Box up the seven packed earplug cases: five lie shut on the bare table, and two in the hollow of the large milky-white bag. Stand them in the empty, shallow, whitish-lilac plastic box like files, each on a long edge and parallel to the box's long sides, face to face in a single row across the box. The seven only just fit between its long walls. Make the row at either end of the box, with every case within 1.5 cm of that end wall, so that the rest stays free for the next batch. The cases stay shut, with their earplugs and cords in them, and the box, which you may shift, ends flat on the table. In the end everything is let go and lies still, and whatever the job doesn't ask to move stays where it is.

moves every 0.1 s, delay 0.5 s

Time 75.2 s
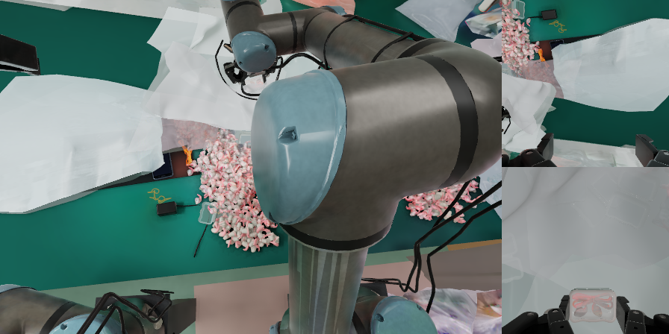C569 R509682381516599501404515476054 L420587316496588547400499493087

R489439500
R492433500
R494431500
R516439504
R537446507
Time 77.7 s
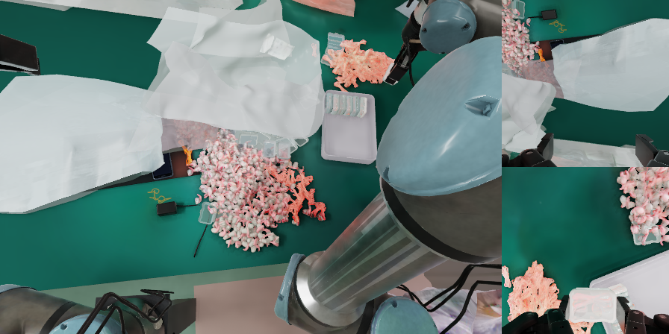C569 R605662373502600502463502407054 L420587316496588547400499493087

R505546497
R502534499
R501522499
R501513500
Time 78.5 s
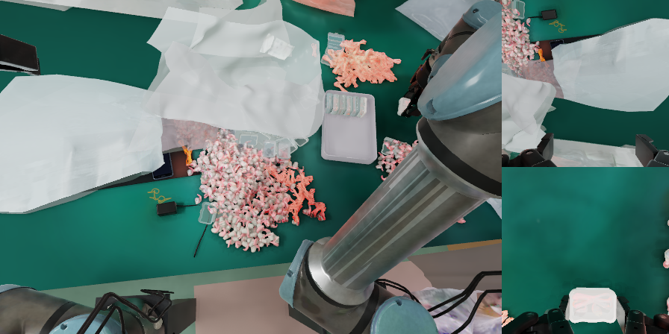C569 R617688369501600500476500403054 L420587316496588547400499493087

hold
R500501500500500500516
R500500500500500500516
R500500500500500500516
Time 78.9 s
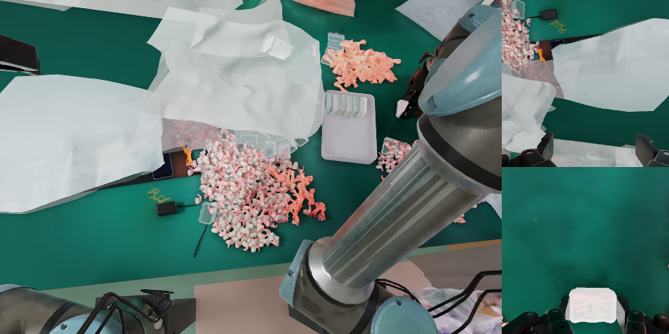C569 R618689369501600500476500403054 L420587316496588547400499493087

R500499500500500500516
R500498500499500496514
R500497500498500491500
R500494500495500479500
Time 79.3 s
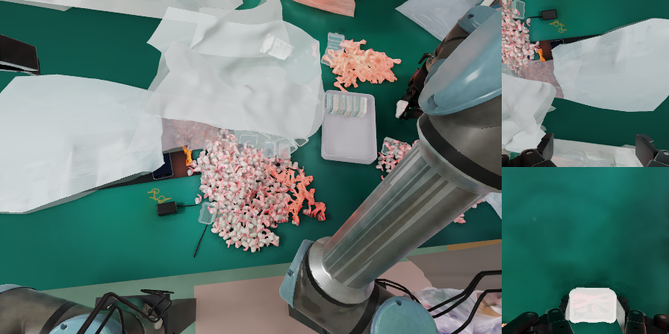C569 R618689369501600500476500403054 L420587316496588547400499493087

R499492500492500468500
R498491500490500459500
R496492501489500453500
R495495501489500453500
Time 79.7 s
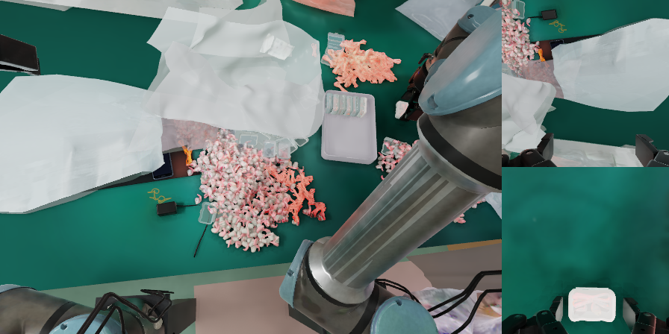C569 R618689369504600499476500403069 L420587316496588547400499493087

R495497502490500455500
R496499502492500463500
R497500503494500470500
R498503503496499480500
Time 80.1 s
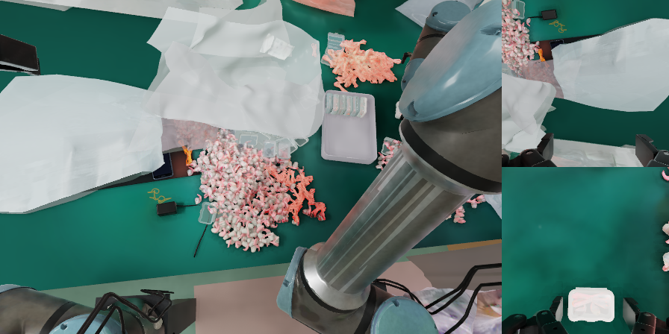C569 R618688368534594491476499403069 L420587316496588547400499493087

R498506502498500487500
R499505502499500493500
R499504501499500496500
R499502501
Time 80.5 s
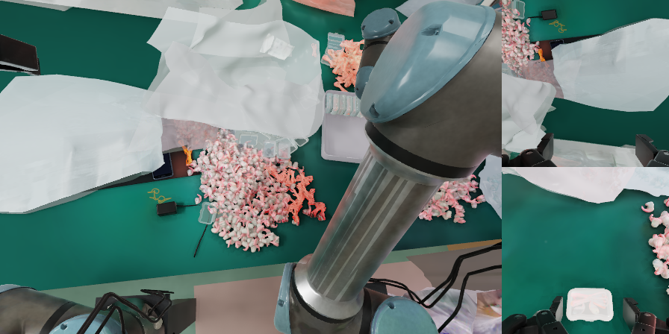C569 R617688368560578485476499403069 L420587316496588547400499493087

hold
hold
hold
R498500502
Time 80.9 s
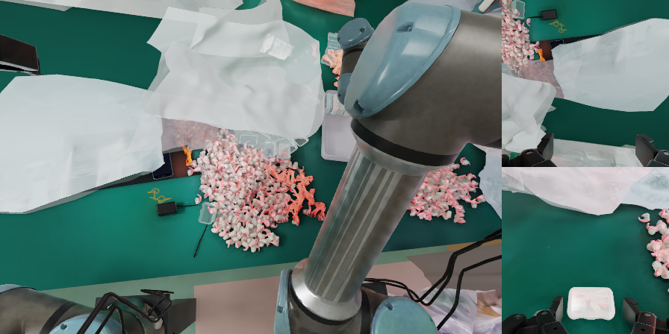C569 R617689369568571483476500403069 L420587316496588547400499493087

R497499503501499500500
R498499503
R498499502
hold
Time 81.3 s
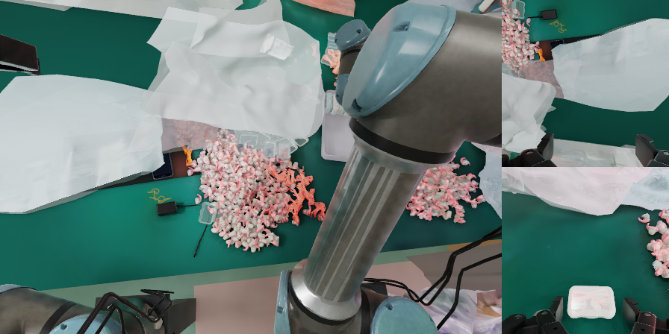C569 R616689369569570483476500403069 L420587316496588547400499493087

hold
R500500500500500501460
R500500500500500501460
R500500500500500501460
hold
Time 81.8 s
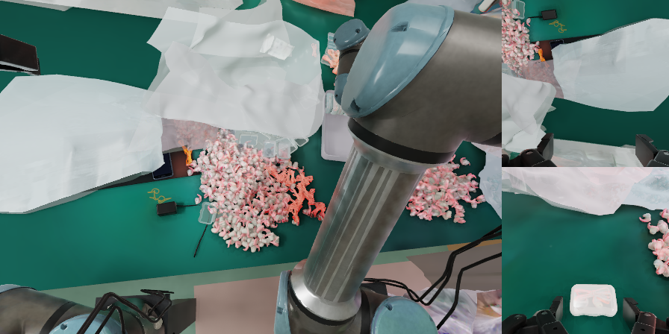C569 R616689369569570484477500403069 L420587316496588547400499493087

R501498500500500500460
R501499500500500500460
R500499500500500500460
R500499500500500500460
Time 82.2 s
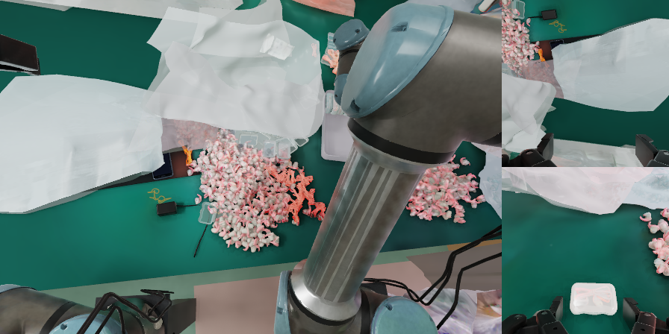C569 R616689369569571484477500403055 L420587316496588547400499493087

hold
hold
R500494500
R500488500
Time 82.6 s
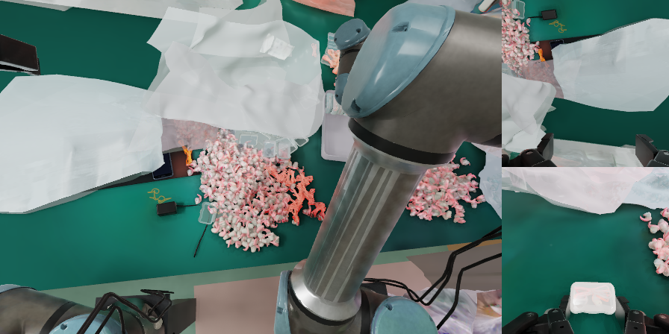C569 R616689369569571484477500403054 L420587316496588547400499493087

R499482500501499508490
R497477500503499516490
R493472500505498530490
R488470500508497542490
R483470500509497551490
R478470500511496557490
R474472501512496559490
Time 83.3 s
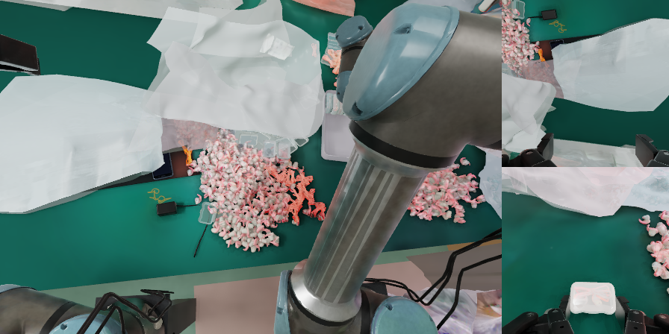C569 R616685369564575485477500403054 L420587316496588547400499493087

R471474500512496561490
R468477500512496561490
R466479500512497561490
R466483500512497558490
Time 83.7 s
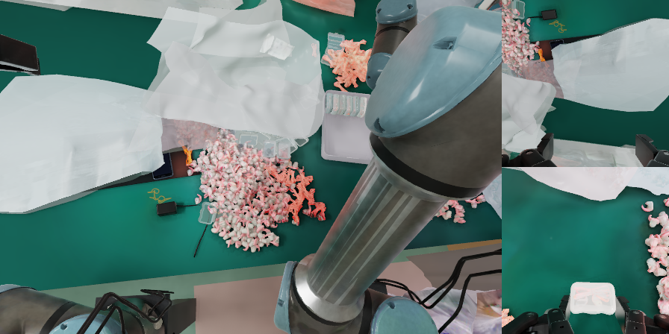C569 R613680369536593490480497402054 L420587316496588547400499493087

R466486501511498555490
R470494501510498547490
R474500501508499540490
R481504501506499530490
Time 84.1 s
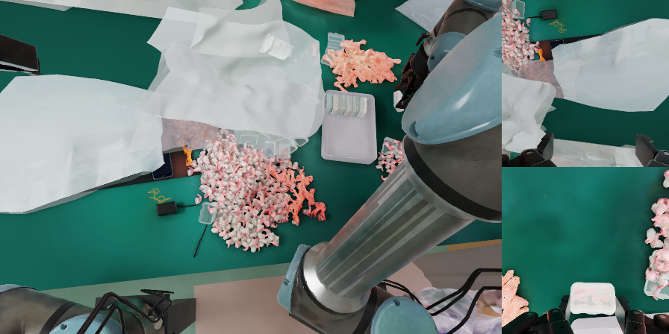C569 R604674368479598499486496401054 L420587316496588547400499493087

R487508501505500522490
R492507500503500514490
R496506500502500508490
R498504500501500504490
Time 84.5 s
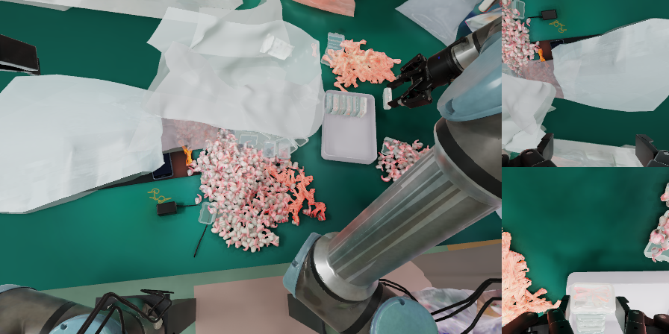C569 R597672368442581505489499401054 L420587316496588547400499493087

R499503500
hold
hold
hold
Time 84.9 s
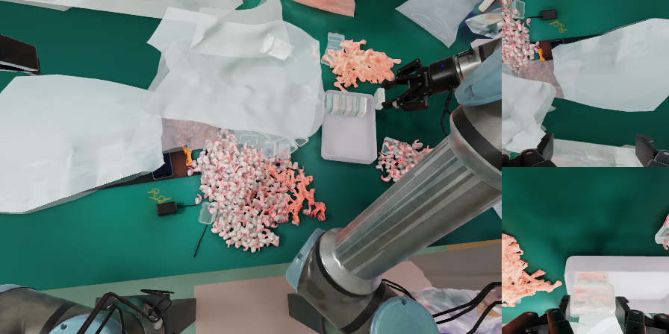C569 R594673368431572508489500401054 L420587316496588547400499493087

hold
hold
hold
hold
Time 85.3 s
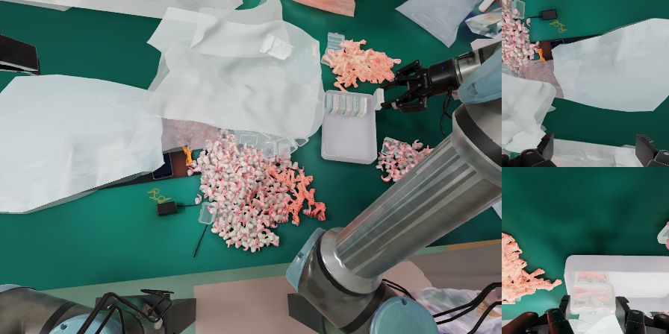C569 R594674368430571508489500401054 L420587316496588547400499493087

hold
R499503501
R497507501500499500490
R495510501500498501490
R495509501
R496509501
R497508501
R498506501
R497505501
R497504501
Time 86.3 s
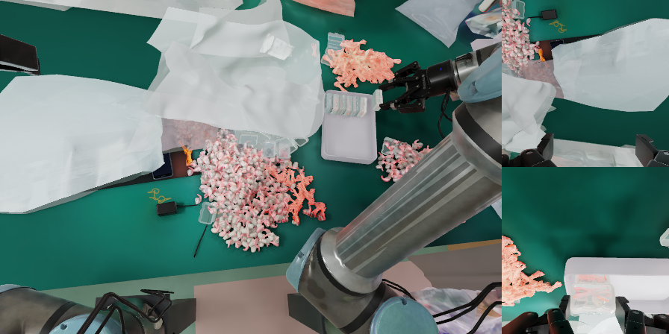C569 R593676368430571507490500401054 L420587316496588547400499493087

R496504500
R497505500
R497506500
R498509500
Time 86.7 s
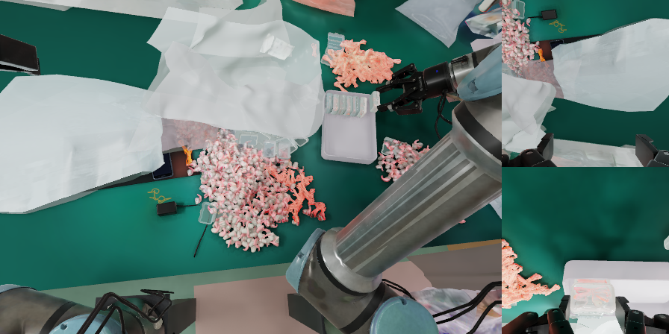C569 R593678369429570507491500400054 L420587316496588547400499493087

R499511500
R499513500
R499513500
R499510500
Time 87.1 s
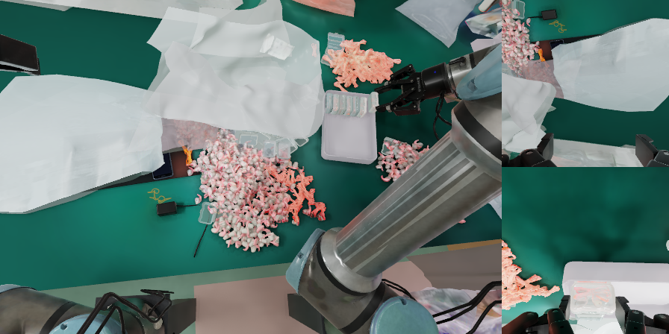C569 R592679369429570507491501400054 L420587316496588547400499493087

R499507500
R500504500
R500502500
hold
